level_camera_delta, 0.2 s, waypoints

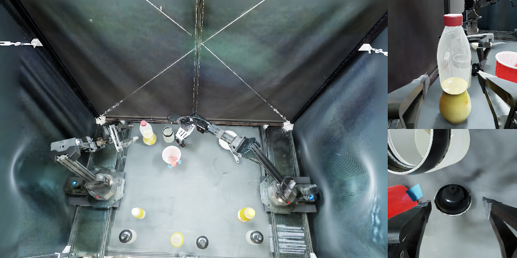R -49 1206 516, -32 94 -14, 53 30 79, 67. L -301 1086 507, 92 1 39, 39 0 -92, 66. Camera 1250, 2 90 44, 100 -2 0

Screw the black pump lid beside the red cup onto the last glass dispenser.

R494513494500498500501 L500500500500500500501
